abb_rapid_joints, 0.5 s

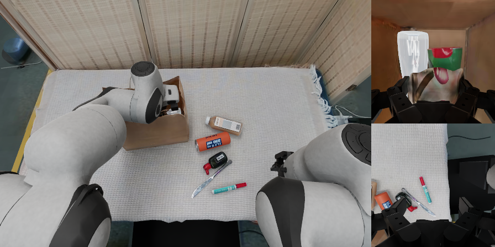R joints -1 -41 -1 -153 -1 112 46, 329 -265 317, -1 0 -100, -100 4 1, 85. L joints -17 30 4 -107 -7 138 26, 628 96 106, 2 -6 -100, -98 -19 -1, 76. Camera 224 -29 908, 43 3 -90, 5 -100 -1
T_ROB_R: MoveAbsJ [-1.1,-40.8,-1.0,-152.7,-0.7,111.7,45.6], vmax, fine, tool0;
T_ROB_R: g_MoveTo 84.9;
T_ROB_L: MoveAbsJ [-16.5,29.6,3.9,-107.3,-7.5,138.2,25.9], vmax, fine, tool0;
T_ROB_L: g_MoveTo 75.6;

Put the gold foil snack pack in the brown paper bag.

T_ROB_L: MoveAbsJ [-15.1,31.0,2.6,-105.8,-8.7,138.1,27.5], vmax, fine, tool0;
